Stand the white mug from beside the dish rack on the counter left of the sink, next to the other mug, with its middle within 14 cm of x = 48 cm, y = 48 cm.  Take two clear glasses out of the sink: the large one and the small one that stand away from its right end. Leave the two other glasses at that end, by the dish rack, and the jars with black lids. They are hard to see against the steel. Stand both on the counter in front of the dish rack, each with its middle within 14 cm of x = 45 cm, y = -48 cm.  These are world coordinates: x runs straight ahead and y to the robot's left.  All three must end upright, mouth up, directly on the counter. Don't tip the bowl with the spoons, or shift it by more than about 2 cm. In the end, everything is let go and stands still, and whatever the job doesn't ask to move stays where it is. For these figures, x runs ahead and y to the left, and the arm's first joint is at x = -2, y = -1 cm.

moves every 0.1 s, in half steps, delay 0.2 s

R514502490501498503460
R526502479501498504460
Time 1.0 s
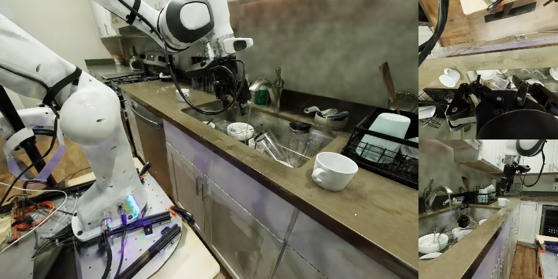C530 R523552378529596496453518587088e398462335

R555504457504496508460
R582504439505494510466
R613504418506490513477
R632508405507490515486
R644510399509488518500
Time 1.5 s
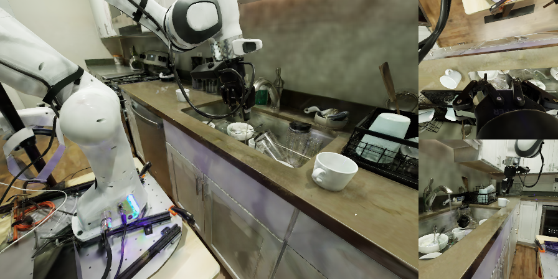C530 R530553371525597499451514586046e405460335

R651512399508488520500
R654514402506486519500
R653514404506486521500
R651514406505486523500
R651510406504486525500
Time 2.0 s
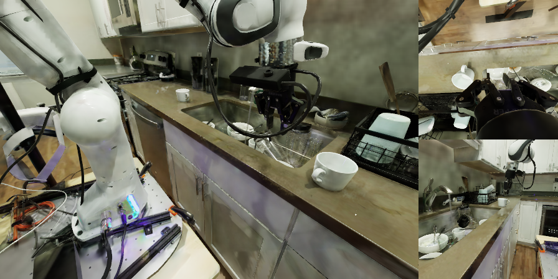C530 R553555351516598507445503584042e429456341

R651510406503484522500
R648508407503484522500
R632510416502486520500
R619510424502488518500
R591506444502488513500
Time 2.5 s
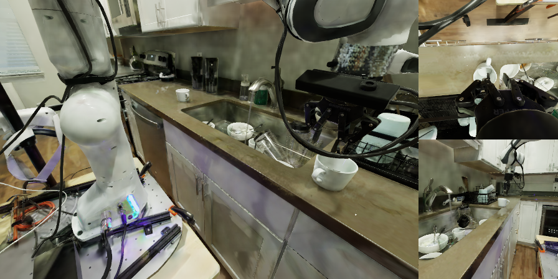C530 R576557334504599512441492580042e458460350

R570502461501490511500
R545496479502492507500
R528490493502494505500
R515488499
R510488501
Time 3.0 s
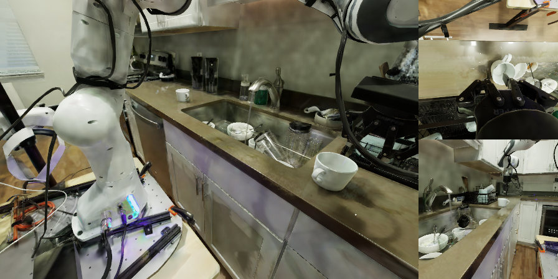C530 R587560326497599511438489578042e476469353

R506488502
R504490501
R504490501
R504492501
R504492501
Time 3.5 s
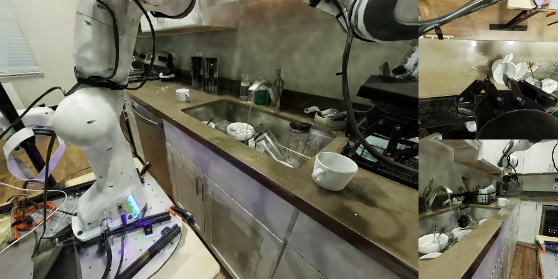C530 R588559326497599511438489578042e477471353

R504492501
R504492501
R504492501
R504492501
R504496501
R503498503
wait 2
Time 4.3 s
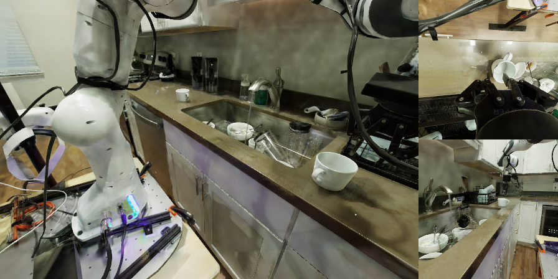C530 R588558326496599513437488577042e478471353

hold
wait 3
R500520500
R501538503
R502566505
R504588506
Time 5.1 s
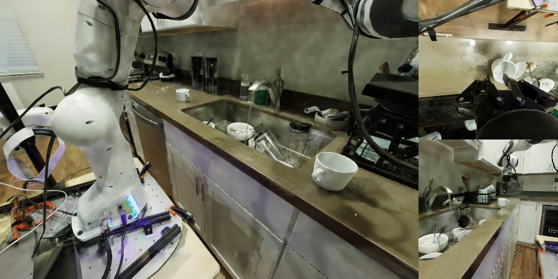C530 R588561326495599513437486577042e480472353

R507586504
R505574504
R504552501498500493500
R502534501498500493500
R500518500498502493460
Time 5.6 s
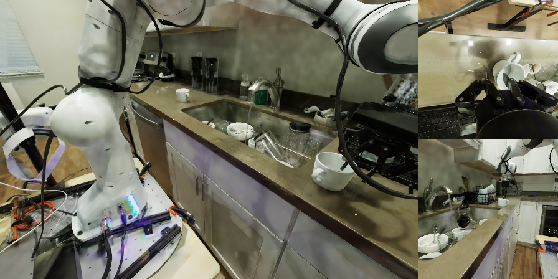C530 R589573328493599513437485577042e483475354

R501508498498502493460
R501504498500502494460
R501504498500500494470
R500504500500500494480
R500504500498500495490
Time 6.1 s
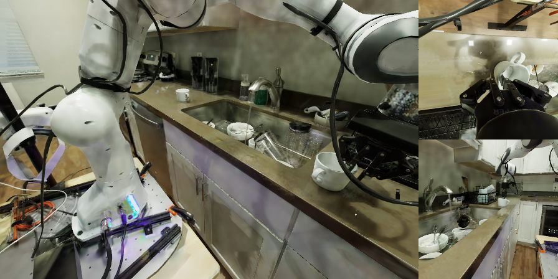C530 R589575328494599514438486577008e483475354

R500502500498500495493
R500502500498500495493
R500502500498500495493
hold
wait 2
R496502501
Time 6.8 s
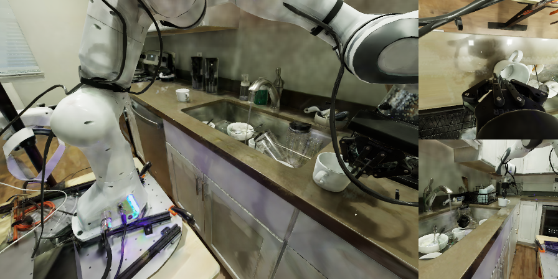C530 R590575328495599514437486577007e483475354

R494490500
R492478499
R488454504
R486432510
R475420523
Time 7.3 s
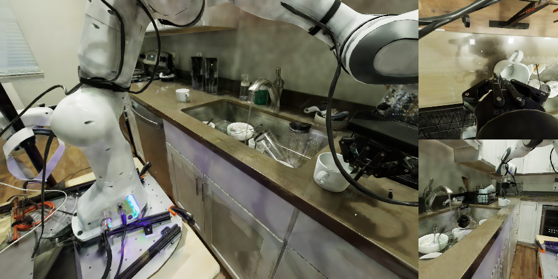C530 R590575327497599513437488577007e481474354

R462418536
R456434536501504504493
R458450530502506507493
R464468517502506507493
R472478507499506508493
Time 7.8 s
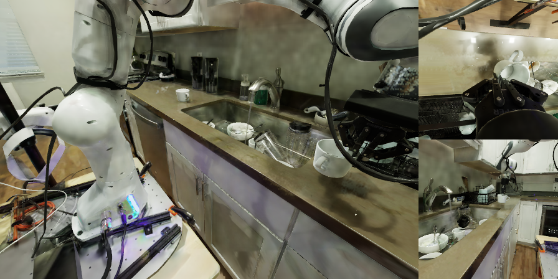C530 R587564333500599513435490575007e476470354

R478484501499506508493
R484484499497506508493
R485482499498504506493
R485482499498504506493
R487480500498504506493
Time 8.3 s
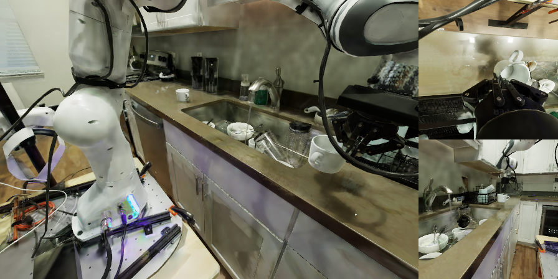C530 R586564333499599513435489576007e474468354

R487480500498506506493
R487480500498506506493
R487480500498506506493
R488480498498504506493
R488480498498504506493
R489482501501504504493
R490484499501504504493
R490486499501504504493
R490486499500504506493
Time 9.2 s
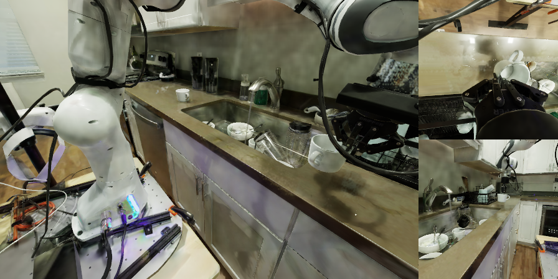C530 R585563333499599513436489576007e473468354

R490488499500504506493
R492486499501504504493
R492486499
R492486499
R492486499
R492488499
R492488499
R492488497
R494490498
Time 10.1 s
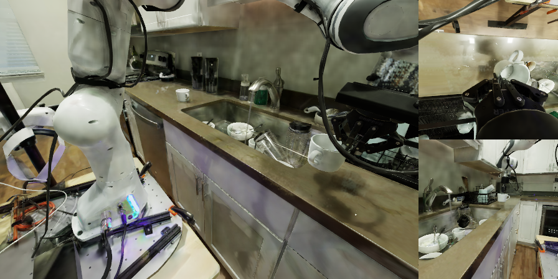C530 R585563334498599513437489576007e473468354

R494490498
R497492497
R497494497
R498494495
R498494495
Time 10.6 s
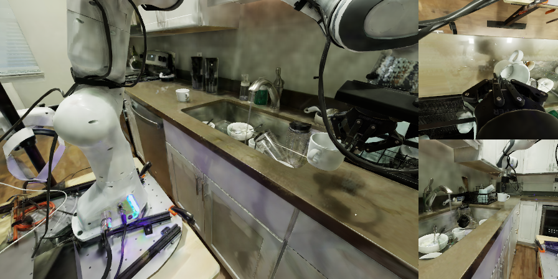C530 R584562334498599514437488577007e473467354

R498494495
R497494497
R497494497
R499494497
R501496498
R501496498
R501496498
R503496499
R503496499
R503496499
R491496514
R478496528
R452496560
R429498585
R407498612
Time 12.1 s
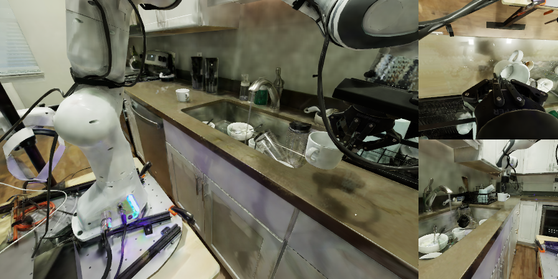C530 R582562336496599513438488577007e469466354

R393498626
R383498638
R378498640503500492493
R378498640503500492493
R379498636503500492493
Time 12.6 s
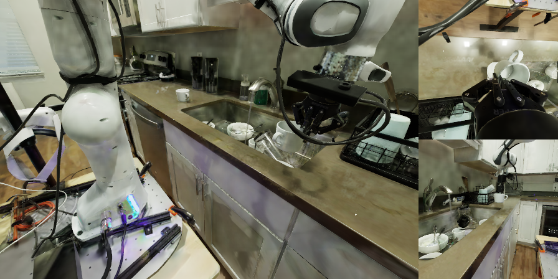C530 R562561362493599512438486577007e453459352

R382498635503500492493
R383500633503502492493
R385500632503502492493
R388500631501502490493
R390498629501502490493
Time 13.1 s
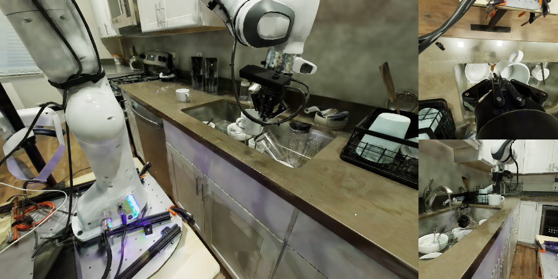C530 R542561385492599512438486577007e438455348

R392498630501502492493
R392498630503502492493
R396498631503502492493
R397500634504502493493
R396500638506502496493
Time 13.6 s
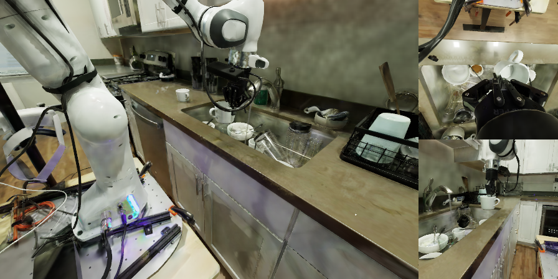C530 R520561411494599510437488577007e428455345

R395500640508504496493
R397500640508504496493
R396500642507504498493
R396500642507504498493
R397500647506504500493
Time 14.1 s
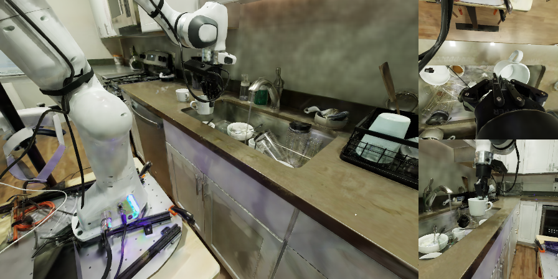C530 R496560437496599510436490576007e424455347

R401502652506502500493
R403502659506502502493
R402504663505502504493
R401506665505504504493
R401508667505504504493
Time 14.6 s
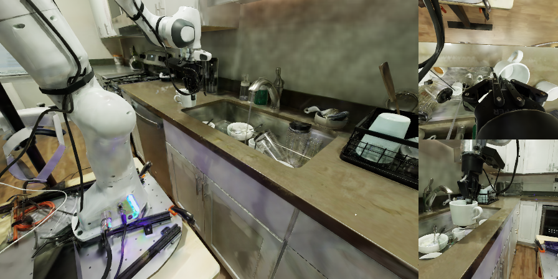C530 R474559461498599510436491576007e425455353

R402508669505502504493
R402508669
R409514661
R415520655
R435540628502502505493
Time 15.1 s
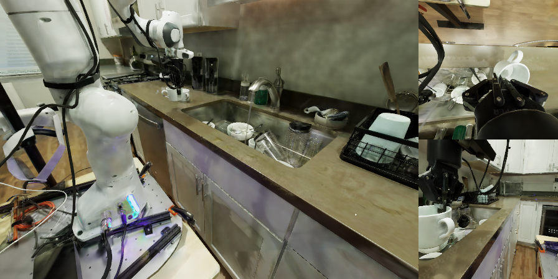C530 R456559483498599511436490577007e430456365

R454556605502502505493
R476572576502502505493
R489580556502502505493
R495566540504502506493
R497550533505500504493
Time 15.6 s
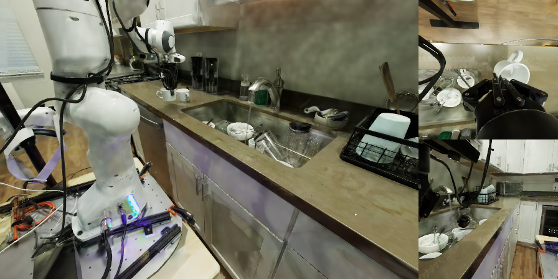C530 R447568497498599510437491577007e436460378

R497534528505500504493
R498526525
R497518522
R499512523
R499510516506502502535
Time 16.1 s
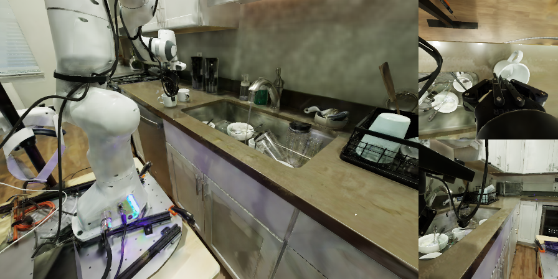C530 R446574499496599510437490577007e439462382

R499508510506502502535
R499508510506502502534
R499510508504502501524
R500510506504502501515
R498510506504500501506
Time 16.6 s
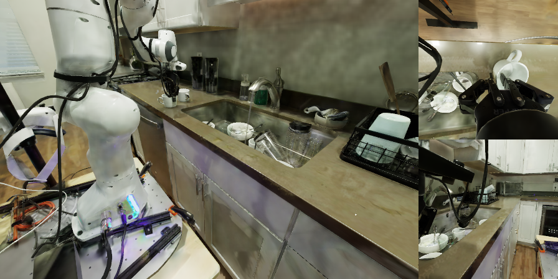C530 R447574499496599511437490577036e439462383

R498510506
R498510506
R498510506
R498510506
R499510504
R499510504
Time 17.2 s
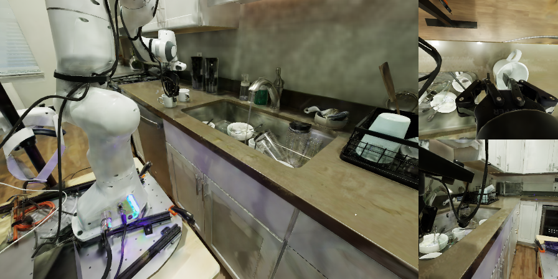C530 R447574499497599512437489577042e439462383

R499508502
R499504502
R499502504
R501502504
R501502504
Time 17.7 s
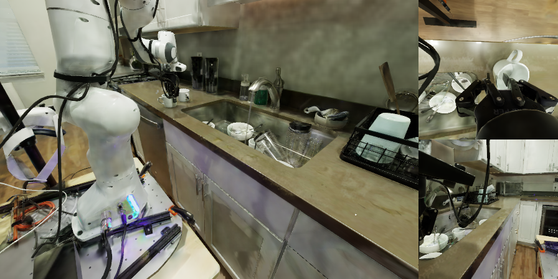C530 R447575499497599512437488577042e439462383

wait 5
R499502504
R497502503
R497500503
hold
hold
hold
R502478501
R503460499
R506422489
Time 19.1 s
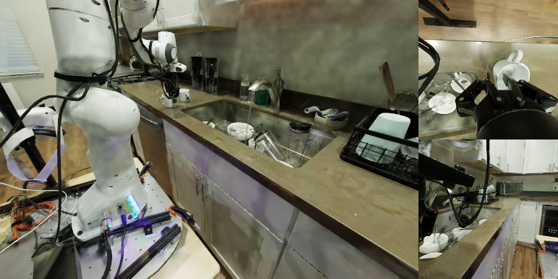C530 R446575500496599512437488577042e439461382

R508390477
R550394454491504497500
R589410437483508494500
R627456425477512492500
R652496425474514491500
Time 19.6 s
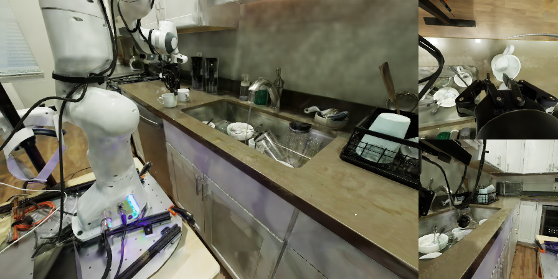C530 R452561499498599512439489579042e438460379

R664522427472514488500
R663534431472514488500
R659546438472514488500
R656554445470514490500
R646574457475510492500
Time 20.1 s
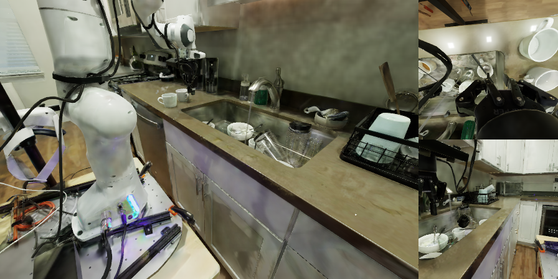C530 R485565485505600497449505586042e444462379

R638590467481508494500
R623610479486504497500
R613624490492500497500
R597618499
R583608503
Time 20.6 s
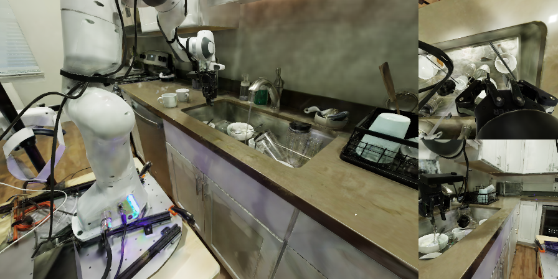C530 R509583478507599488453514587042e455468387

R562576504
R547550505
R530520506
R520504505
R515496501
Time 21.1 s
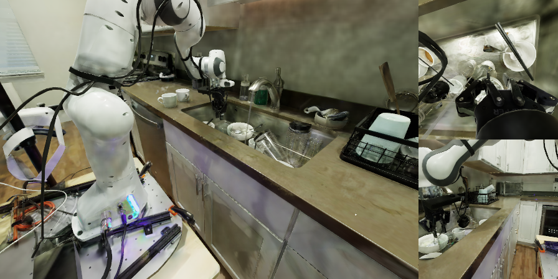C530 R517597478506599488454513588042e463475392

R513494500
R511496498
R510496497
R510498495
R510498495
R510498495
R510498495
R510498495
R508498496
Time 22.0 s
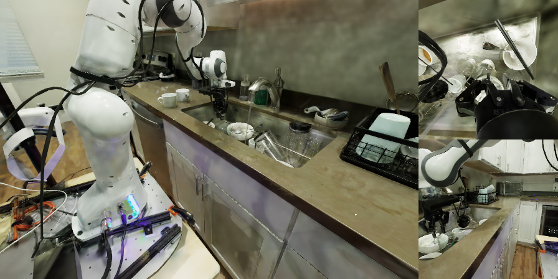C530 R518597479507599488453513587042e463476393

R505498498
hold
hold
hold
hold
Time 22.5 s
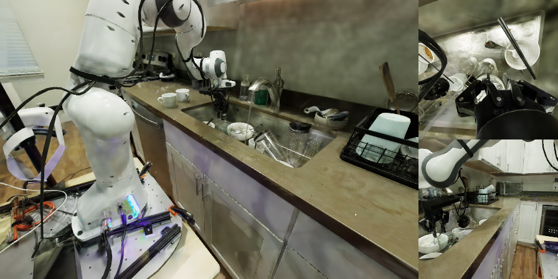C530 R519597479508599488452515587042e463476393

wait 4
R500516506
R500534513
R501562509
R505586504
R508584503
R508574503
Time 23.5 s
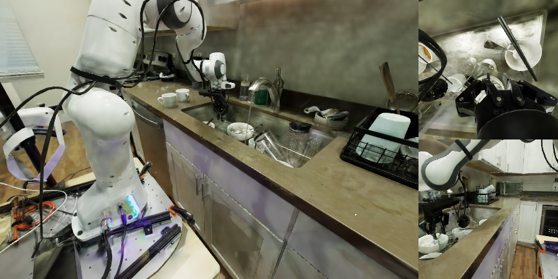C530 R519604479508599486451516586042e465478395

R507552504
R504534506503504499500
R504518508503506499460
R503510510503506497460
R503506510503506497460
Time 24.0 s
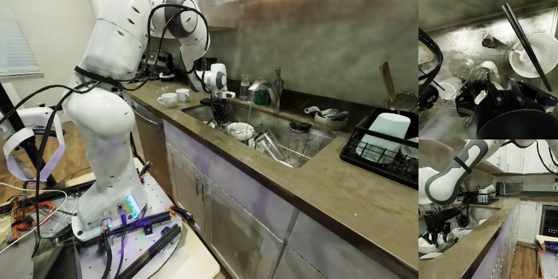C530 R520612478507599486451516585034e467482398

R501504509503506497471
R501506509503506499480
R500506506503506499490
R500506506503506499492
R500506506503506499492
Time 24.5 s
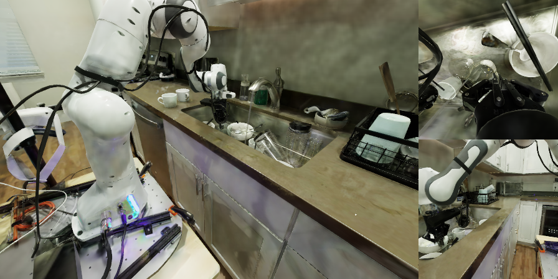C530 R520612478508599487450516585008e467482398

R500506506503506499492
R500506506503506499492
R500506506
R498506506
R499506504
R497490503
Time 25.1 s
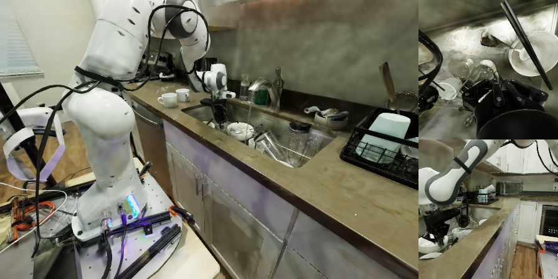C530 R520612478508599487452515587008e467482398

R493474502
R484440499
R472406497
R462360487
R450324472
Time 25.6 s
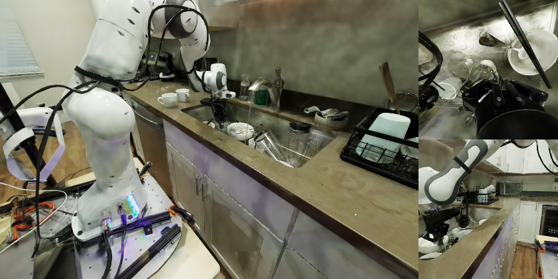C530 R520610480509599488453515587008e465480397

R452302454497498501492
R456296438498496499492
R468304426499492497492
R478314416499488497492
R486340417496488499492
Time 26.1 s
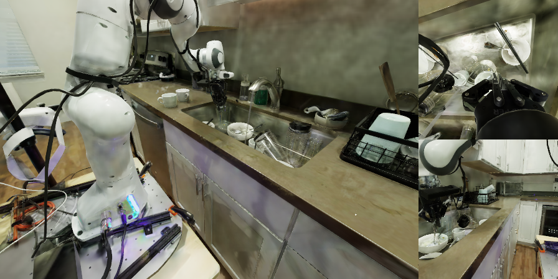C530 R517579479512599490454515588008e457469388

R489364422497490501492
R488400435497490503492
R484430448497492503492
R482458460496492505492
R479476468496492505492
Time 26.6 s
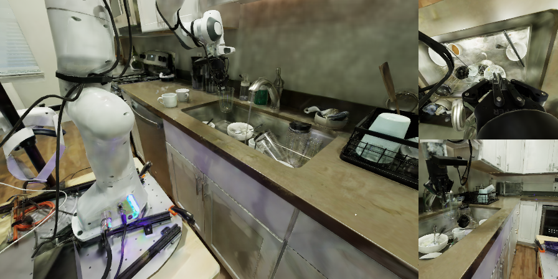C530 R519555470517598491452517586008e448461377

R480484472496494507492
R482486473496494507492
R481484475498494506492
R483484475498494506492
R483484475498494506492
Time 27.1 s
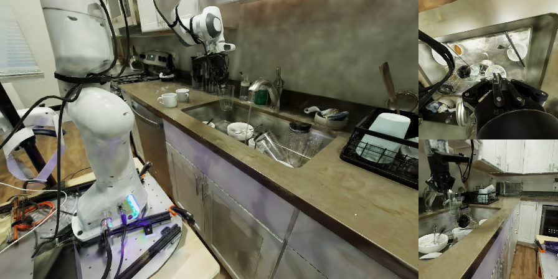C530 R518555469517598490451517586008e447460375

R482482477498494506492
R482482477498494506492
R482482477498494506492
R482482477498494506492
R482482477498494506492
R484482478498496506492
R489486483
R492492491
R495498496
R496502499
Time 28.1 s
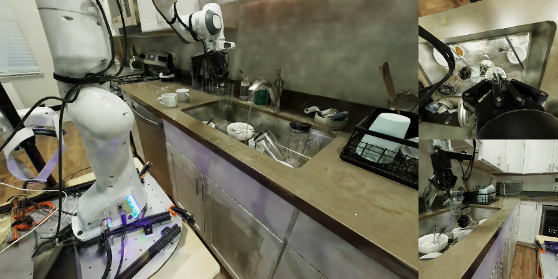C530 R517552466515598490450516585008e446460373

R496502499
hold
hold
hold
hold
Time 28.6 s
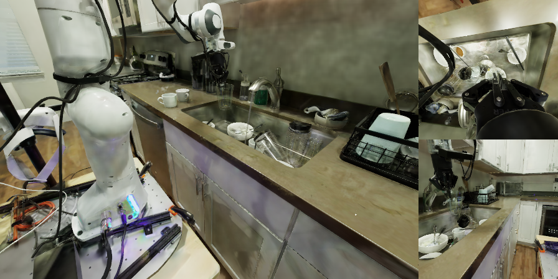C530 R516553466514598490449516585008e445459373

R508500482
R519500464
R538498426500498500492
R552496397
R567496366501496498492
R577494349503496497492
R581496344506494496492
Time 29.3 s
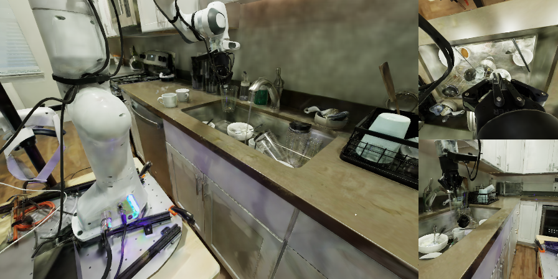C530 R525552450513598487448518584008e443458367

R580498341508494496492
R579498343508494496492
R578498345506494496492
R579498349506494496492
R583498351506494496492
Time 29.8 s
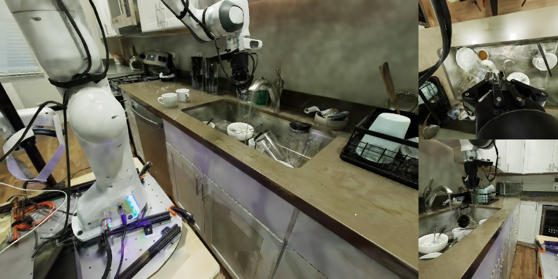C530 R539552421512598487446517583008e439455358

R585498351504494493492
R588498353504494493492
R589498351504494493492
R591496351502492494492
R593496350502492494492
